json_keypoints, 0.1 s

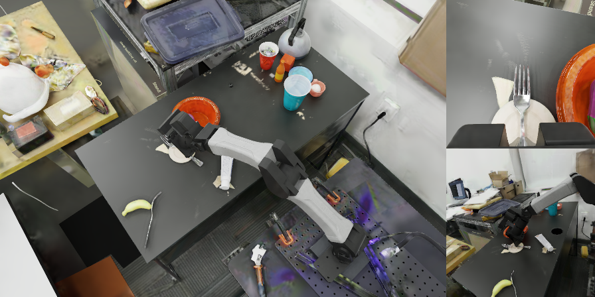R 591 157 23, 60 16 -78, 26 -96 0, 6. Camera 100 398 1071, 35 -30 -89, -64 -77 1
{"arm": {"points": [519.6, 137.7, 116.6, 588.1, 169.8, 22.5, 594.8, 145.1, 22.5]}}

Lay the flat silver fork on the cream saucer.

{"arm": {"points": [519.6, 137.7, 116.6, 588.7, 167.5, 22.5, 594.1, 147.5, 22.5]}}
